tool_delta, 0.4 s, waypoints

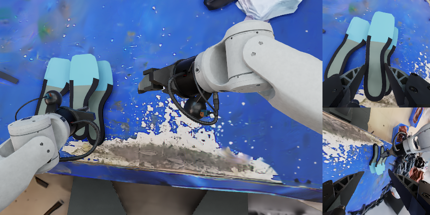R -16 682 262, -61 78 10, -79 -59 -16, 70. L -225 862 271, 8 85 52, 98 -16 11, 49. Camera 927, 0 95 31, 100 0 0

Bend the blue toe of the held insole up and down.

R500501499500500500501 L492521506500500500456
